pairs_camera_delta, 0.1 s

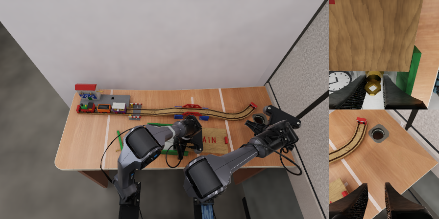R 378 95 761, 26 12 96, 81 51 -29, 22. L 54 169 933, -22 49 85, -4 86 -51, 21. Camera 921, 0 -50 -86

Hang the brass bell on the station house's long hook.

R: rotation rx=+0.0 ry=+0.0 rz=+0.0 grip=+1 | L: grip=-6
